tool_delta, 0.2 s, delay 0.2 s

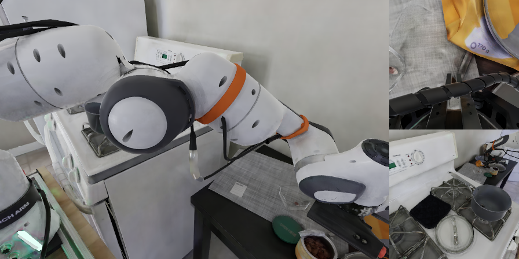R 429 534 339, 23 96 18, 66 -1 -76, 11. Camera 404, 1 52 86, 100 -2 0

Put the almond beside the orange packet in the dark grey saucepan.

R476436396501495500489
